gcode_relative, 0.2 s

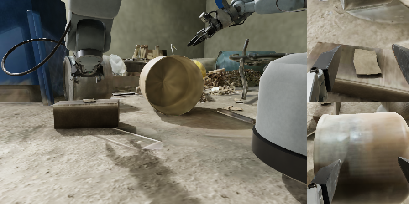R 533 -62 303, 31 73 -61, 92 -39 0, 71. L 523 432 168, 86 -26 -44, -29 -96 0, 60. Camera -263 693 264, 81 -55 -21, -56 -83 0

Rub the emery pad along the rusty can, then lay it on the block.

M2
